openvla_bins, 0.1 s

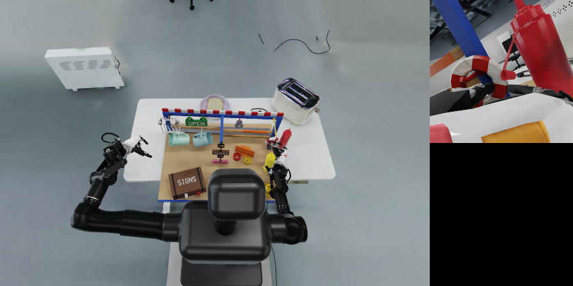R 362 -3 1405, -22 -92 33, 84 0 55, 16, tips -44 122 187, -51 169 198, -51 123 149, -71 125 142, -93 128 136. L -328 38 1172, 73 33 60, -36 -55 75, 89, tips -1 111 174, -4 221 177, 17 140 131, 32 150 122, 53 158 115. Camera 1299, 0 -51 -86

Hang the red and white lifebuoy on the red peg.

128 128 128 128 128 128 107 128 128 128 128 128 128 128 128 128 128 128 128 128 128 128 128 128 128 128 128 128 255 128 128 128 128 128 128 128 128 128 128 128 128 128 128 128
